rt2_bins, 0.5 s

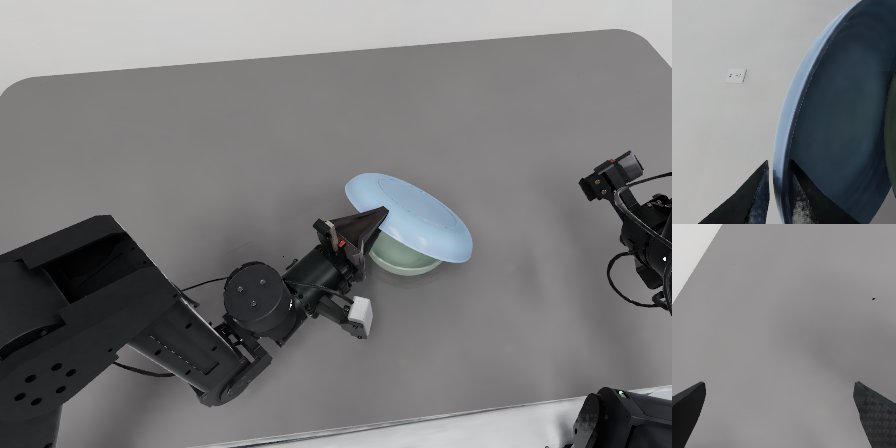R 262 -398 145, 77 -28 -58, -63 -52 -58, 89. L 288 -101 149, 57 -81 17, 11 -13 -99, 10. Camera -43 1 612, 58 -8 -81, -14 -99 0

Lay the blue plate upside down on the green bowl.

0 128 128 128 128 128 128 0 123 134 116 144 139 130 185
